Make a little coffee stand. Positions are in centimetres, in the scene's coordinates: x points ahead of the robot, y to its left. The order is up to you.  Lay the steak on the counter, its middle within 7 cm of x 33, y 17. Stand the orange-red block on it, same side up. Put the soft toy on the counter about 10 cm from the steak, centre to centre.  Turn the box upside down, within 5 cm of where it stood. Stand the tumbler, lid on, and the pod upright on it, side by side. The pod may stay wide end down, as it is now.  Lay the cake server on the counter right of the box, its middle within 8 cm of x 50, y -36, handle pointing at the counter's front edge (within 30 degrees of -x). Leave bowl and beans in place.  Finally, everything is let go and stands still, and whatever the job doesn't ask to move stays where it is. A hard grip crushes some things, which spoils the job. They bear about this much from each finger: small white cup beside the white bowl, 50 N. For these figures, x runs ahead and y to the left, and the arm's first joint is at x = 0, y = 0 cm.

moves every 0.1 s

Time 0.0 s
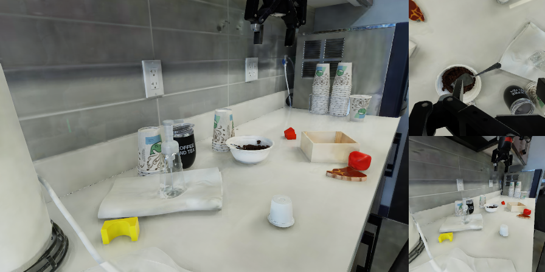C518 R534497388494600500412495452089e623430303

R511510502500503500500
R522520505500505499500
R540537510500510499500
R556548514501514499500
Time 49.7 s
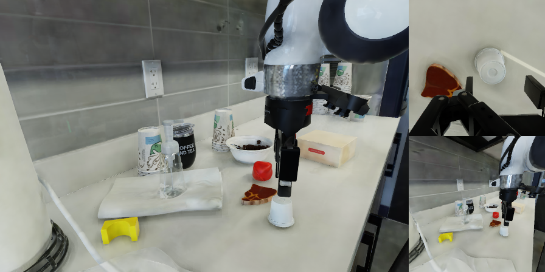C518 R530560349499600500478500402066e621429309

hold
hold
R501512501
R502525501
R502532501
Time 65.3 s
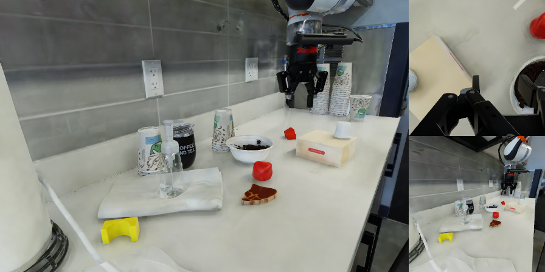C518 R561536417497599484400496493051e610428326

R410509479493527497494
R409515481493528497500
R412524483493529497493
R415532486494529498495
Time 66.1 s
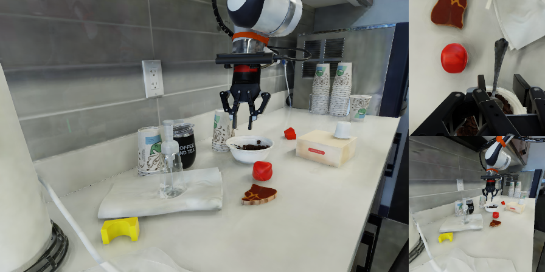C518 R520547406490597479407498537040e597432337

R489507504498505499500
R492504504499504499500
R494503502499503499500
R495504502499502499500
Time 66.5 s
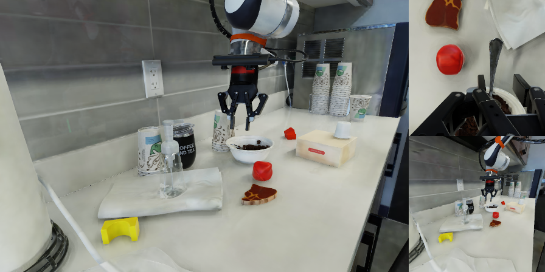C518 R518547406489597478408498539040e596432338

R496504501
R496504500
R497503500
hold
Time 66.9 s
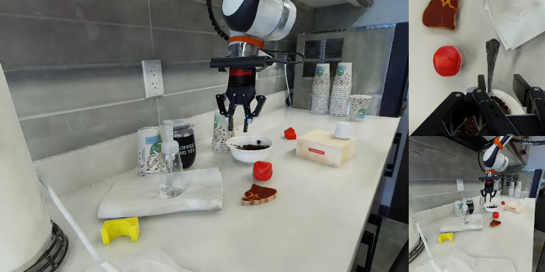C518 R517549407490597478408499540040e595433339

hold
R502499500
R502498499
R502498499
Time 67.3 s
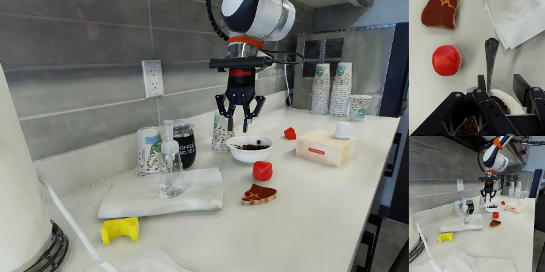C518 R517549407490597478409499540040e594433340

R501498498
R501498498
R501499498
R502499498
R502499498
R503509499
R503519499
R503528499
R502535500
R501535502
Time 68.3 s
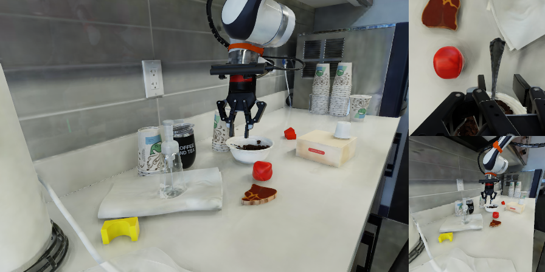C518 R518553406490597477409501541040e593434341

R500531502
R499525503
R498520503
R498515502
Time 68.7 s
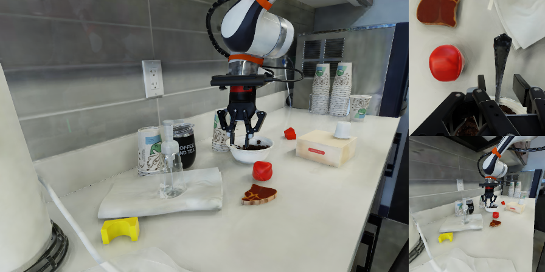C518 R518560406491597476409501541040e591435344

R498511502
R498508502
R499507502
R499507502502499501460
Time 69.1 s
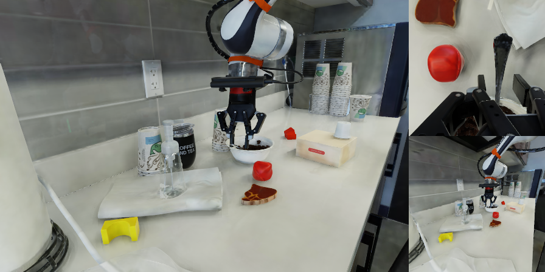C518 R518561406491597476409501541038e591435344

R499507502502499501460
R499506501501499501463
R500505500501499501473
R500503500500500501482
